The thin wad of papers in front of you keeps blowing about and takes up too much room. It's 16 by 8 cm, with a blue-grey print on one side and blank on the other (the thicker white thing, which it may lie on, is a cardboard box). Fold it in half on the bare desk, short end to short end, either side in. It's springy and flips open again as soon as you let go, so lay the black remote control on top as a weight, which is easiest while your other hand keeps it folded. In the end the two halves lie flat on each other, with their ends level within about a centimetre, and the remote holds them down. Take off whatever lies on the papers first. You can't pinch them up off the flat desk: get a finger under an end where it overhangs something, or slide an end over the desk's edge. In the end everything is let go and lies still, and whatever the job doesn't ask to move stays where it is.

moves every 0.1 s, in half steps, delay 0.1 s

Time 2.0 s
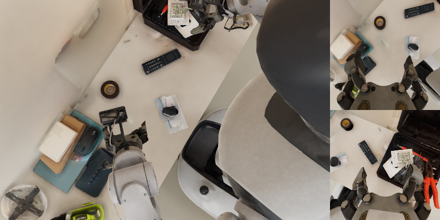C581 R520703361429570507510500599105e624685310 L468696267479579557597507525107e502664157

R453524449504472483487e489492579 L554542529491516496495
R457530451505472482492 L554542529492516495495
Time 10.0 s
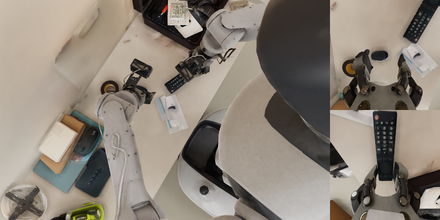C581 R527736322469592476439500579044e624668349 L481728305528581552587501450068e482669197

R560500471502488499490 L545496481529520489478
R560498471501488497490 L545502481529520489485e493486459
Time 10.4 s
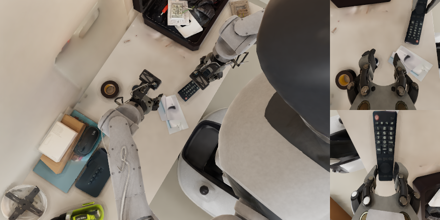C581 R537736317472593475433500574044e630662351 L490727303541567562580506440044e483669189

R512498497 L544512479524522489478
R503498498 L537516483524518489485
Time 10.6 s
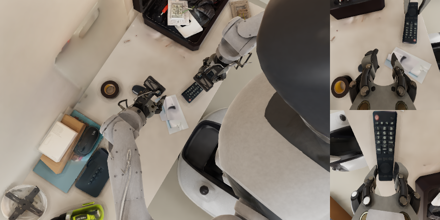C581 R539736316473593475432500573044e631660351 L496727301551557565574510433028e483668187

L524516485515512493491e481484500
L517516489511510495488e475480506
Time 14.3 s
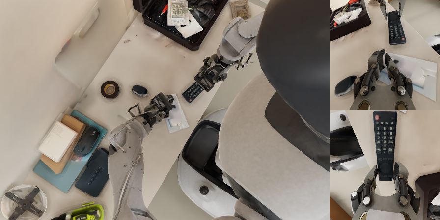C581 R539735316473593475432500573044e631660351 L505736299564536568565521427000e479666193

L516518473494484499500
L522518467494482499500
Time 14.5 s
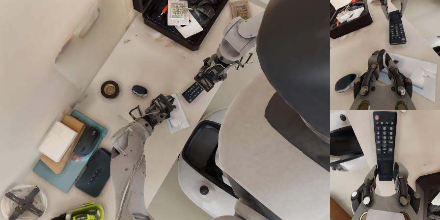C581 R539735316473593475432500573044e631660351 L505736298561536571569521430000e480667191

L525518465494482499500
L527518464493482500500
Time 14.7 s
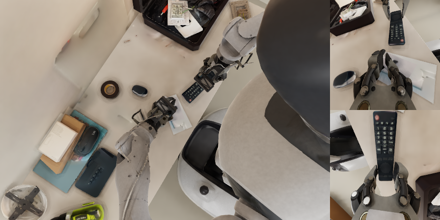C581 R539735316473593475432500573044e631660351 L507736296554535576575521437000e483667185

L527518464493482500500
L527518464494482499500
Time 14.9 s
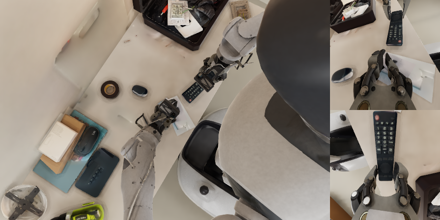C581 R539735316473593475432500573044e631660351 L508736295550536579578522441000e484667181

L527518464494482499500
L527518464494482499500
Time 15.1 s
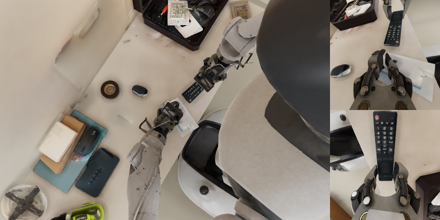C581 R539735316473593475432500573044e631660351 L510736293544535582582522447000e486667177

L527518464493482497500
L526518467493484497500
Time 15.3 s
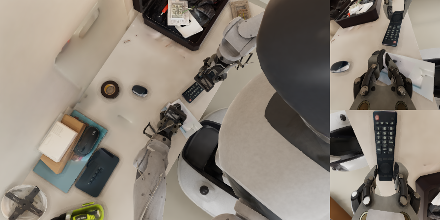C581 R539735316473593475432500573044e631660351 L512736290537535586586522454000e489667172

L524518468492486498500
L520518473492490498500
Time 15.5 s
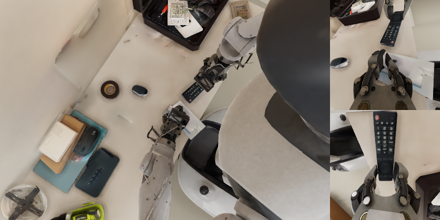C581 R539735316473593475432500573044e631660351 L513736289532535588589521459000e491667170

L519518474494492499500
L515516476494490499500
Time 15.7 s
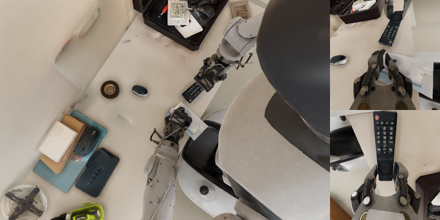C581 R539735316473593475432500573044e631660351 L514736288529535589590521462000e492667168

L516516473494490499500
L515516476494492499500
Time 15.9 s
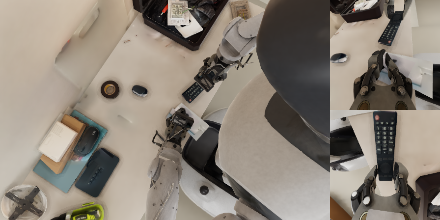C581 R539735316473593475432500573044e631660351 L515736287526535590592521466000e493666166

L514516477494494499500
L513516480493494500500
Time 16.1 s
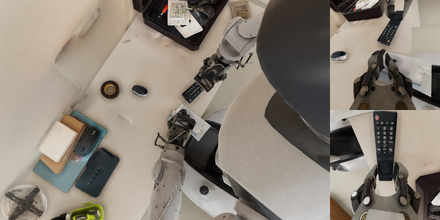C581 R539735316473593475432500573044e631660351 L516736286523535591592521468000e495666165

L510516482493496500500
L509516485494500499500
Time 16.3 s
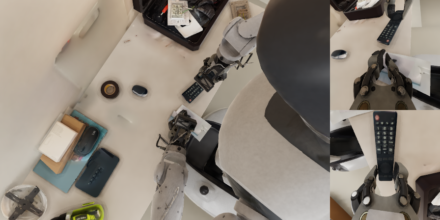C581 R539735316473593475432500573044e631660351 L516736285521536591593521470000e495666164

L506516487
L506516487
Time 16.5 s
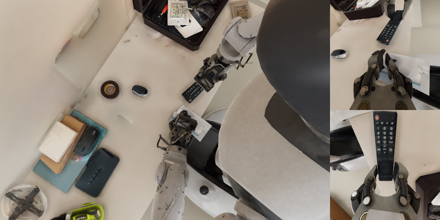C581 R539735316473593475432500573044e631660351 L517736285522535591593521470000e495666164

L506516487494502499500
L506516487494502499500
L504516488
L504516488
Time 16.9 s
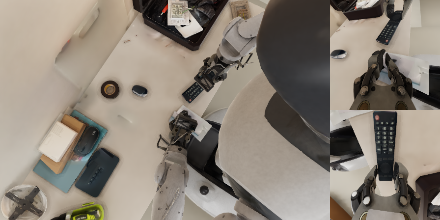C581 R539735316473593475432500573044e631660351 L517736285522535591593521470000e495666164

L504516488
L502508489
L504500491
R496500493500498500490 L504490481494498499500
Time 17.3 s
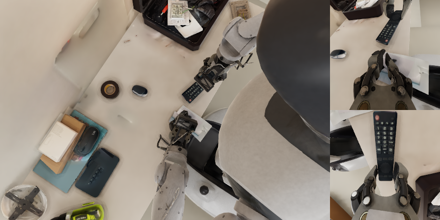C581 R539735316473593475432500573044e631660351 L517736284522537590593520469000e495665164

R489500486500496500490 L507482474495496496500
R475502468498490501490 L512484456497496495500
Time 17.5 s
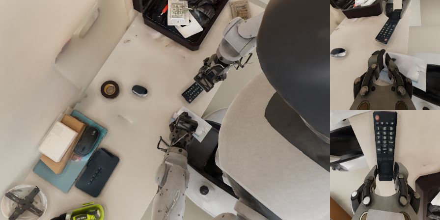C581 R538735315473593475431500572044e630662351 L518735282521538590593519470000e495664161

R463502457498484501490 L515492443497494495500
R455500448498482501490 L519500433496494493500
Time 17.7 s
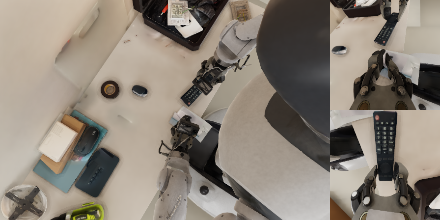C581 R536736311475593473427500568044e627666349 L518733277520539590594518472000e495661158

R451500446498484501490 L523500433495494492500
R458504453498486501490 L521500432493494493500
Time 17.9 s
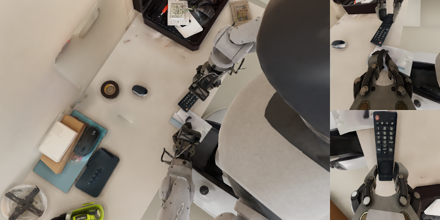C581 R531736306477593472423500564044e622671346 L520733270519539590595515474000e496657154

R466510462498490501490 L522498431495494492500
R481514481 L521500432495494492500
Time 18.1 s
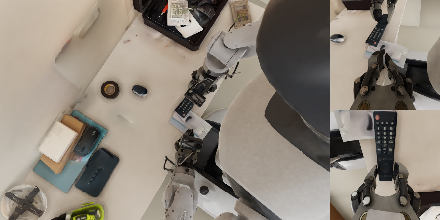C581 R528737303477593470421500561044e618674344 L522733264518540590596512476000e496654151

R492516491 L522504434493494493500
R499514498 L518520450496492493500
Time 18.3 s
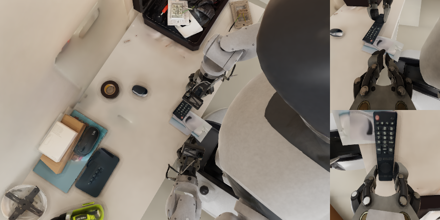C581 R527738302477593470421500561044e617676344 L523734259517541589597510477000e497651149

R501510497 L516536466496492493500
R501508497e496496509 L510556482493494493500
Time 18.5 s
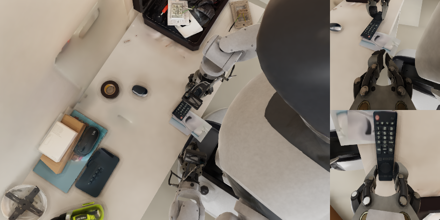C581 R527739302477593470421500561044e617676344 L525737254515542589598507480000e498651148

R503506498e495494510 L506556494496494493500
R503504501 L502542499497496495500
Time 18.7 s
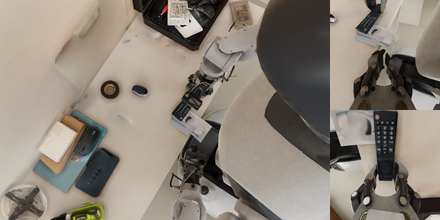C581 R527739301477592470421500561044e617675344 L525742253514543589598505482000e499653149

R503504501 L502536499
L502532499498496497500e519520504
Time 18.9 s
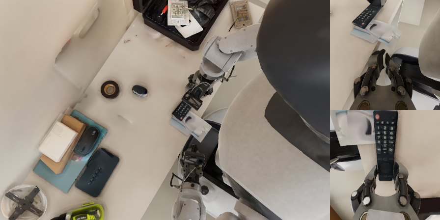C581 R527740301477592470421500561044e616675345 L526746253514544589598503483000e501656150

L500528500e519518504
L499522498498498497500
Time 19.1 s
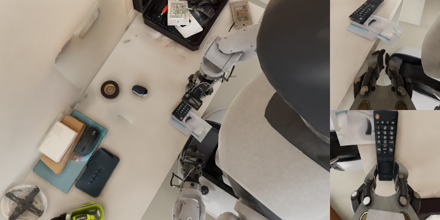C581 R527740301477593470421500561044e616675345 L526749253513545589599502484000e502658151

L497518499
L498512501
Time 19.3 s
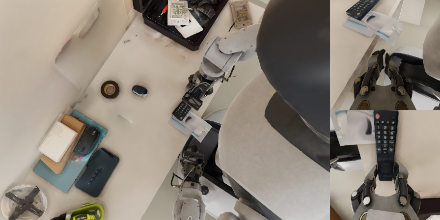C581 R527740301477593470420500561044e616675345 L526750253514545588599501484000e503659151

L497510502500498500500
Re495494510 L498512501
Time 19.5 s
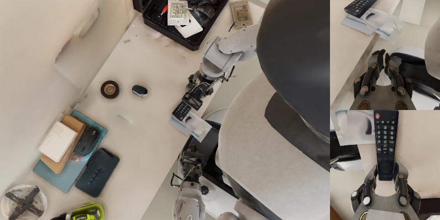C581 R527740301477593470420500561044e616675345 L526752253513545588599501484000e503659152

Re496494512 L498512501499498498500
L498512501
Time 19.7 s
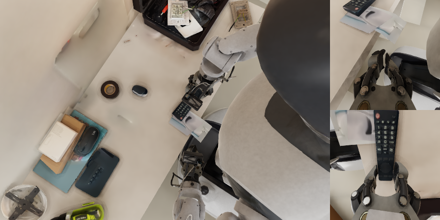C581 R527740301477593470420500561044e616675345 L526753253513545588599501485000e504660152

L498508501
L497504499
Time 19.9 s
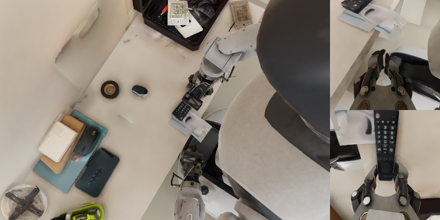C581 R527740301477593470420500561044e616675346 L526754253513545588599500485000e504661152

hold
hold
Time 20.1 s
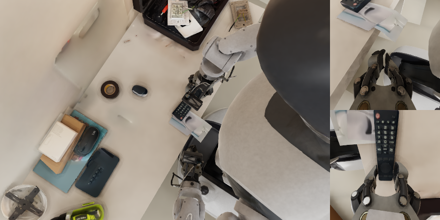C581 R527740301477593470420500561044e616675346 L526754253513545588599500485000e504661153

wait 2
L504502510
L510504520
L522506538
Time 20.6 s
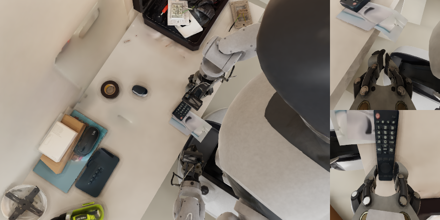C581 R527740302477593470420500561044e616674346 L527754254513545588599500485000e505662153

R500500500 L531508552
R500502500 L536500556
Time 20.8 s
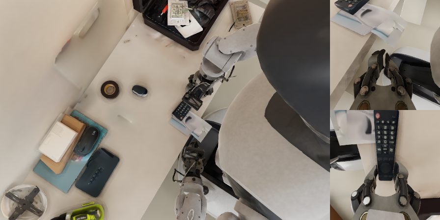C581 R527740302477593470420500561044e616674346 L529755259513546588599500486000e506665156

L533494552
L520462535
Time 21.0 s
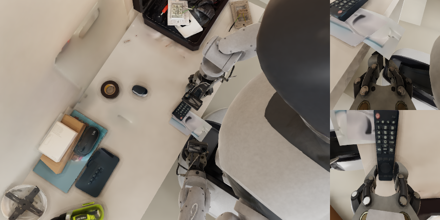C581 R527740301477593470421500561044e616674346 L532756263513546588599500486000e507667157

L510434522
L503446508
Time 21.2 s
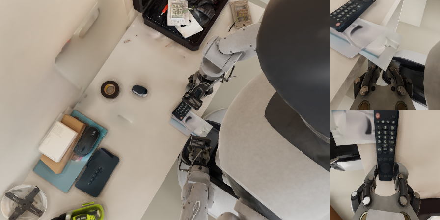C581 R527740301477593470421500561044e616674346 L533751266513546588599500486000e507667157

L496446505
L489436502
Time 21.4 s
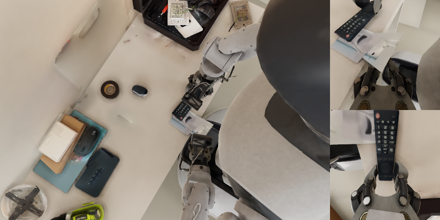C581 R527740301477593470421500561044e616674346 L533746267513546588599500485000e505664155

L490448504
L485458510
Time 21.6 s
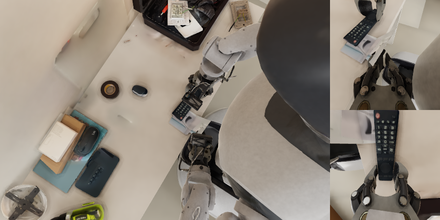C581 R527740301477593470420500561044e616674346 L532739267513545588599500485000e504661153

Re496494509 L476456515502502499500
Re496494509 L463452524506506498500
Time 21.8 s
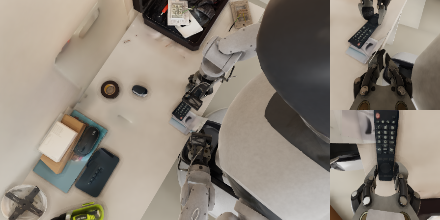C581 R527740301477593470421500561044e616674346 L531737268514546588599500485000e502660152

L455462526507508500500
L451478524508508502500e487498506
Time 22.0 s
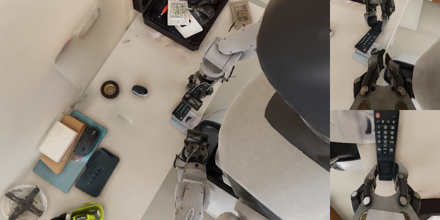C581 R527740301477593470420500561043e615674347 L528732270516544588598499482000e500658152

L453488523510510501500e489504509
L458504515507506500500
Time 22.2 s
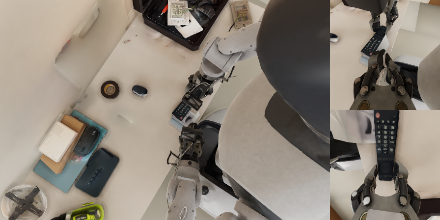C581 R527740301477593470420500561043e615674347 L523730273521540589597499477000e498658153

R500498500 L462510515506504501500
R504494507 L478510510
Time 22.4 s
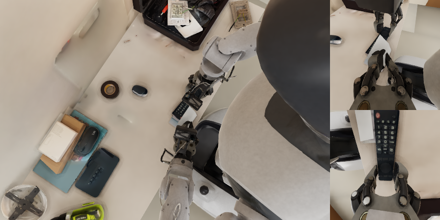C581 R527740302477593470420500561043e616674347 L520731274522538590597500476000e498659154

R510492515 L484508508
R522492534 L493504504
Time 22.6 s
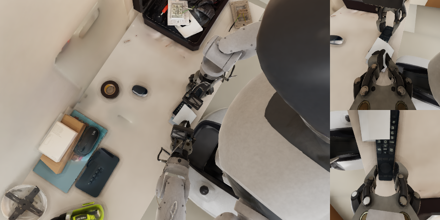C581 R528740303478593470421500561043e617672348 L518732275522538590597500476000e497660155

R532496546
R539498553 L500504500
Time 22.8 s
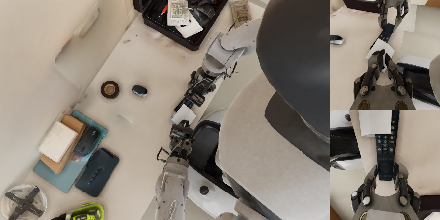C581 R531739307477593470421500561043e619668351 L517732275522538590597501476000e497660156

R538496552 L502508499
R528490537 L505514497
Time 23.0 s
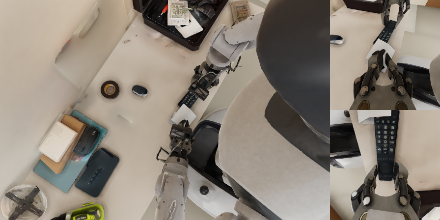C581 R534739312477593470421500561043e622664354 L517733275522538590597501476000e497660156

R518484524 L508518495
R501482497 L508516495
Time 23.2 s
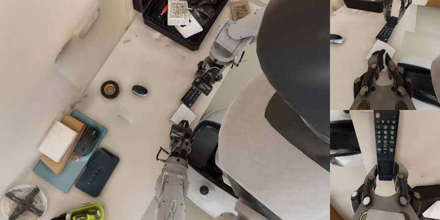C581 R537738315478593470421500561043e624661355 L517734275522538590597501476000e498661156

R488484484501498502490 L506512494
R469490463 L503508498
